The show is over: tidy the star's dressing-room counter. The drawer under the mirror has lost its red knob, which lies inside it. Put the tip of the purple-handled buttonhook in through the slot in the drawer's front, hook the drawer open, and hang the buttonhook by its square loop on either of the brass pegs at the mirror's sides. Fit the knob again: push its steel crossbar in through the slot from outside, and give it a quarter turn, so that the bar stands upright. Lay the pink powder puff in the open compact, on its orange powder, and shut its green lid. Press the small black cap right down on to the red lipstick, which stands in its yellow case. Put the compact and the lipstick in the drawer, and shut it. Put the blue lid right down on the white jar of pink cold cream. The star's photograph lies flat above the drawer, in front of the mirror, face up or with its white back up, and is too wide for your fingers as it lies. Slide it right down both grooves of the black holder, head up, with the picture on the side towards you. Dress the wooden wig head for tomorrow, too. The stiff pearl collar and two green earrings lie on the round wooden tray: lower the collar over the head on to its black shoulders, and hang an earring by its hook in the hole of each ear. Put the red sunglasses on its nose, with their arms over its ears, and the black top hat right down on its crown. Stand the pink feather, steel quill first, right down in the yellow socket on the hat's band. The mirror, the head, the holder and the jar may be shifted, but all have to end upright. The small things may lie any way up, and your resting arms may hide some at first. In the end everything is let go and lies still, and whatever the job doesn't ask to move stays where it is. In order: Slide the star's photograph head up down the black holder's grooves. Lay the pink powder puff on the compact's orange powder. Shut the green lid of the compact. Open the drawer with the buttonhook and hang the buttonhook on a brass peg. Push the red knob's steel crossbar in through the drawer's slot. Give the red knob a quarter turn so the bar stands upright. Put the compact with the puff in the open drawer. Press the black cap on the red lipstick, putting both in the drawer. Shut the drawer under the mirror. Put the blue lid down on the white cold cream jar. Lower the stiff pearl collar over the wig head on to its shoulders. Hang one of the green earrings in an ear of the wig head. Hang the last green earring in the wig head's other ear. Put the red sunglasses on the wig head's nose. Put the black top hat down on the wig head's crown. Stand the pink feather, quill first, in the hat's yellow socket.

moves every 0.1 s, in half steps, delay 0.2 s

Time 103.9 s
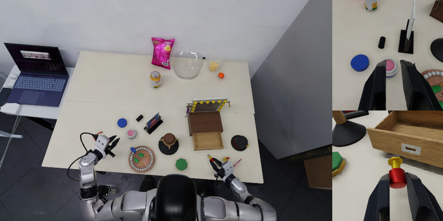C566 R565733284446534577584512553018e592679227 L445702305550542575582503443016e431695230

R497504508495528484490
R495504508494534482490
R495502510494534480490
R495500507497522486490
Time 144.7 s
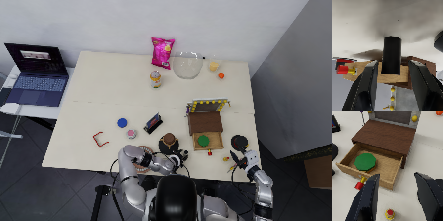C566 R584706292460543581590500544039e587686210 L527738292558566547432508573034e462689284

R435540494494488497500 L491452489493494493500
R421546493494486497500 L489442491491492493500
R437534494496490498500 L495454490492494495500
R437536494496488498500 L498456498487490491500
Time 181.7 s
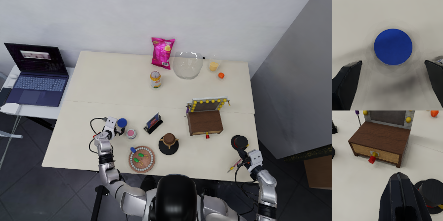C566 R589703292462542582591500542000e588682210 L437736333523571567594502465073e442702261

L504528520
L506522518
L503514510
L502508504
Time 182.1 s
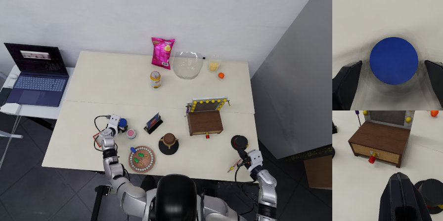C566 R589703292462542582591500542000e588682210 L439741338523571567594502466073e445702267

hold
L502498504
L502500502502500500460
L502500502502500500460
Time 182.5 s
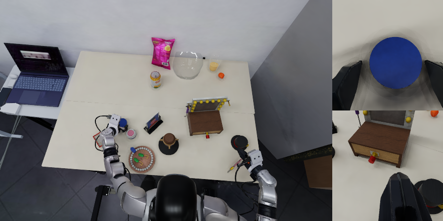C566 R589703292462542582591499542000e588682210 L439743338522571567594503466073e446701268

L502496504502500500460
L502496502502500500460
L502498502502500500460
L502498502502500500460
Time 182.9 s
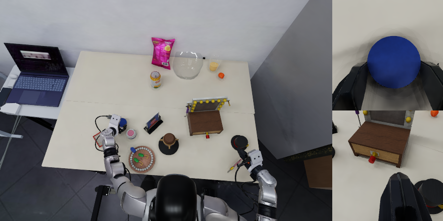C566 R589703292462542582591500542000e588682210 L439743338522571567594503466055e446702268

L500486500
L498470498
L498448498
L498432498
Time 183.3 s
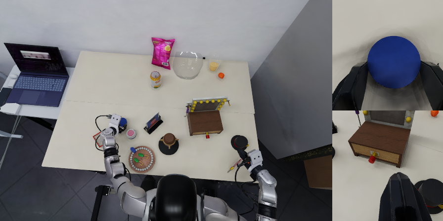C566 R589703292462542582591500542000e588682210 L439742339522571567594504466055e446702267

L500452500
L500476498
L500494500
L500494502
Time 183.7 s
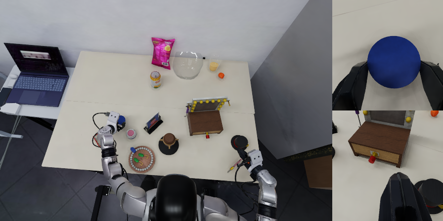C566 R589703292462542582591500542000e588682210 L439734339521571567594504466055e444700267

L498494502
L498494502
L498496500
L498496500
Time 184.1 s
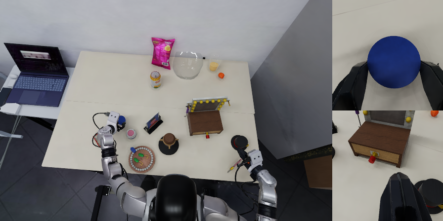C566 R589703292462542582591500542000e588682210 L439733339521571567594504466055e444700267

hold
hold
hold
hold
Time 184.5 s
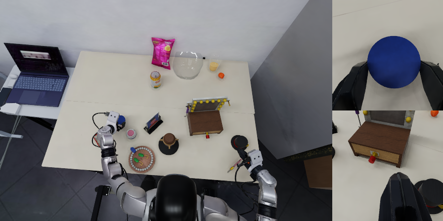C566 R589703292462542582591500542000e588682210 L439733339521571567594504466055e443700266

L509478463498510500490
L516458426498520500490
L522454410500524500490
L531462419502524498490
L526472431504520498490
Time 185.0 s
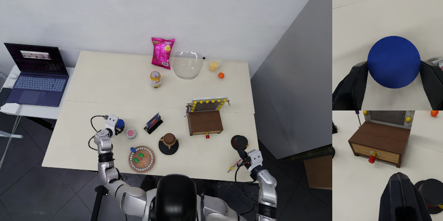C566 R589703292462542582591500542000e588682210 L439730330525573564592504460055e440701260

L516480454504514500490
L511492465504510498490
L505502467502508498490
L503508466500508500490
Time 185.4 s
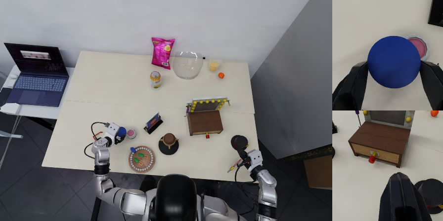C566 R589703292462542582591500542000e588682210 L443726319533572561586503450055e435701249

L506506471502508500490
L504506476
L502506480500504498490
L502506482
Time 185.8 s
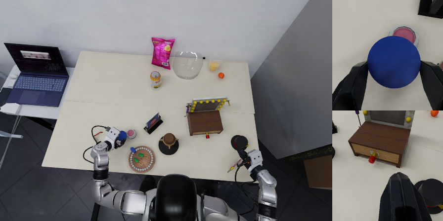C566 R589703292462542582591500542000e588682210 L444727313536572559584504445055e435702245

L500506482500502498490
L498506482500502500490
L499506484
L499506488
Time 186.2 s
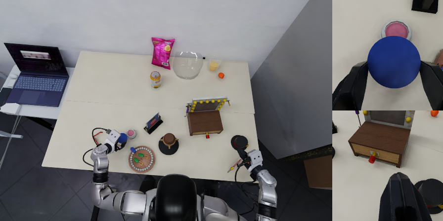C566 R589703292462542582591500542000e588682210 L445728310537572559582503443055e435703242

L497504492
L496504496
L496506496
L496506496
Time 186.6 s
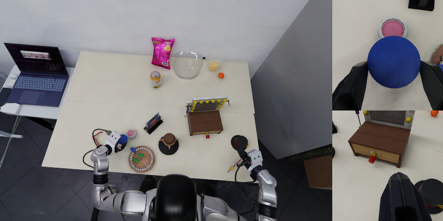C566 R589703292462542582591500542000e588682210 L445728309538572558582504442055e435703240

L496506496
L496504496
L496504498
L496502498
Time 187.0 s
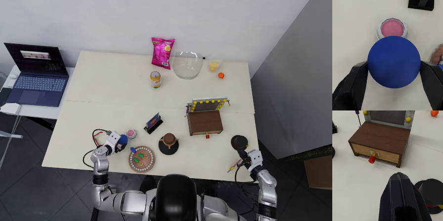C566 R589703292462542582591500542000e588682210 L445728309538572558582503442055e435703240

hold
hold
hold
hold
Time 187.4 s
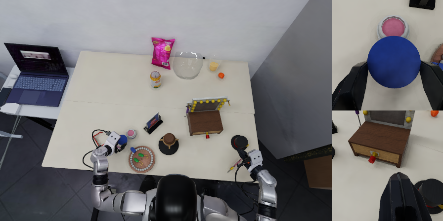C566 R589703292462542582591500542000e588682210 L445729309538572558582503443055e435703241

L514506517
L525510534
L536518547
L534524543
L522520526
L518520522
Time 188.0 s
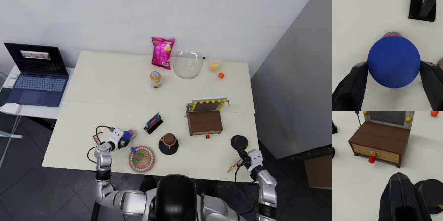C566 R589703292462542582591500542000e588682210 L450729315539570559582503443055e436704245

L518518522
L520514524
L511518513
L505520506
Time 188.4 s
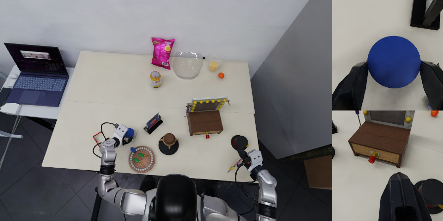C566 R589703292462542582591500542000e588682210 L453732319539571558582502443055e439705250

L502518504
L502516502
L502516498
L502514496498500500490
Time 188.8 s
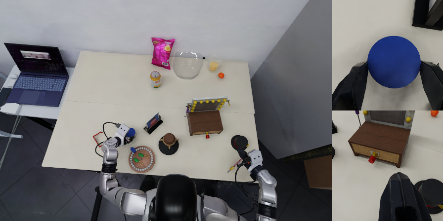C566 R589703292462542582591500542000e588682210 L454735320539572558582502443055e440706251

L501514494
L501516492494500501490
L501516492494500501490
L501516492492498501490
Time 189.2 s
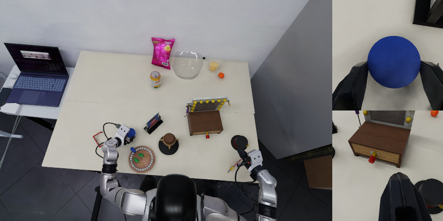C566 R589703292462542582591500542000e588682210 L454736320539571559582503443055e440707251

L501516492492498501490
L501516492492498501490
L501514492494500501490
L501514492494500501490
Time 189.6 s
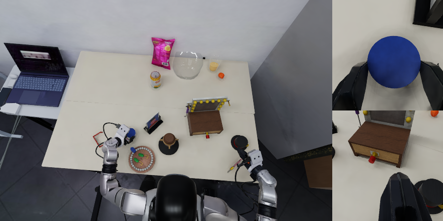C566 R589703292462542582591500542000e588682210 L454736320539571559582502443055e440707251

L501514492
L501514492494500501490
L501514492494498501490
L499514492494498501490
L501514492494500501490
L501514492494500501490
L501514492494500501490
L501514492494498501490
L499514492494498501490
L501510494
L502506498496500500490
L502502500498500500514
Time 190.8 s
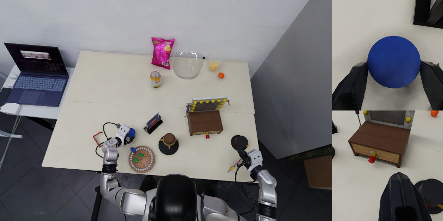C566 R589703292462542582591500542000e588682210 L454736320539571559582503443055e440707251

L502498502500502500512
L502498500500500500511
L502492504
L503492506
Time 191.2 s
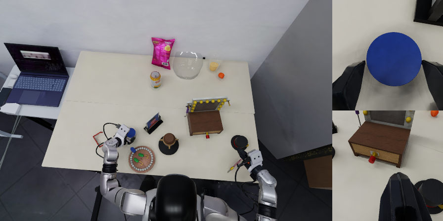C566 R589703292462542582591500542000e588682210 L454737320538572557582501443066e440707251

L505490506
L505490506
L505490506
L503492506
L502494504
L502496502
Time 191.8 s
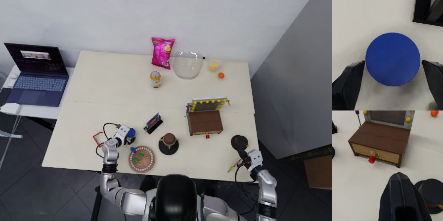C566 R589703292462542582591500542000e588682210 L454737320539572558582501443066e440707251

hold
hold
hold
hold
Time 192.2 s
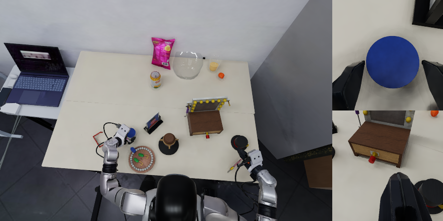C566 R589703292462542582591500542000e588682210 L454736320539571558582502443066e440707251

L491476489
L482454476
L481444468498508504468
L487448467498514504468
L498468474499528510479
L504488478499536512495
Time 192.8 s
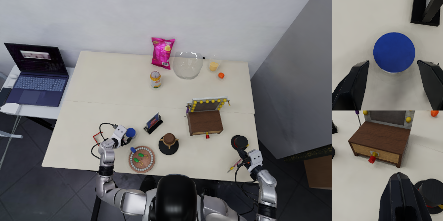C566 R589703292462542582591500542000e588682210 L451729317538572558581505441047e437704249

L509500483497544516500
L506510479495544516500
L504510482496544518500
L502508482498542520500
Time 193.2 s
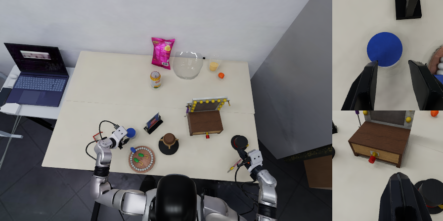C566 R589703292462542582591500542000e588682210 L452726313544575549566510425035e433699248

L500506482496542520500
L500506482496542520500
L500506482496544520500
L500508482496542520500
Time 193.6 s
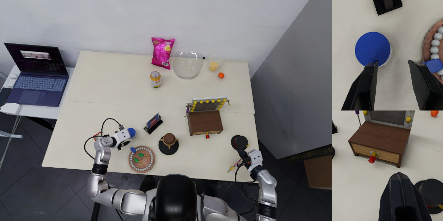C566 R589703292462542582591500542000e588682210 L454726310547581536542515411035e432695249

L498508482496542520500
L498508480496542520500e493466513
L496508480496542520500e493464513
L498508478496542518500
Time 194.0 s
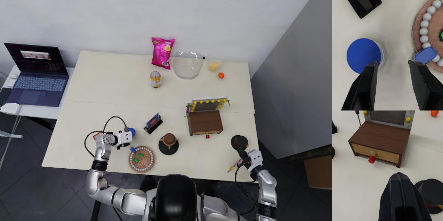C566 R589703292462542582591500542000e588682210 L455727308545586523515518403035e431692252

L506508479495542514500
L500506480496542518500
L494506482496542520500e501474516
L494506482496540520500e499470516
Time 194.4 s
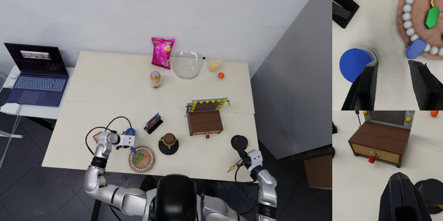C566 R589703292462542582591500542000e588682210 L456727305541591510487517402035e431687255

L494508478494540521500
L502510478493540517500
L496508480496542518500
L498508482498542518500
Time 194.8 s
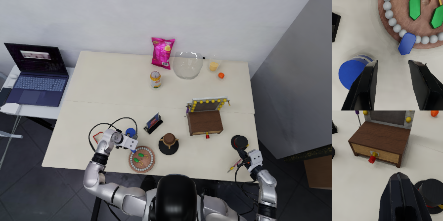C566 R589703292462542582591500542000e588682210 L457728302531595500460513409035e431684258

L498506482498542520500e503480516
L499504484498542520500e503474516
L497506484495526514500
L495510486495510507500
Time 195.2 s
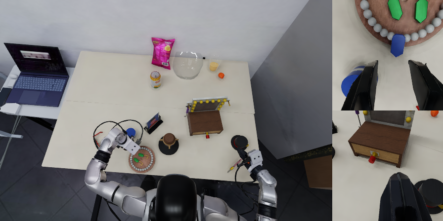C566 R589703292462542582591500542000e588682210 L457728300519598494436508423035e432683260

L492504495
L492500501
L492500501
L492500501
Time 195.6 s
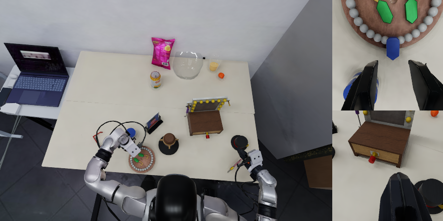C566 R589703292462542582591500542000e588682210 L458729298515598491429504430035e433681261

L494500501
L496500500
hold
hold
